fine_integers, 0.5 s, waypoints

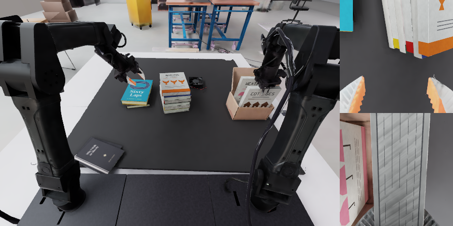R 391 -412 161, 6 -18 -98, -100 0 -6, 22. L 427 129 197, 21 -54 -81, 0 -83 56, 48. Camera -132 -9 539, 72 0 -70, 0 -100 0
39086,-41206,16150,21515,-21569,2639,2205,42744,12941,19737,25406,886,2723,4795

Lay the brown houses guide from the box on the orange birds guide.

32238,-41373,26971,22574,-23609,8652,0,42727,12942,19731,25409,889,2713,4702
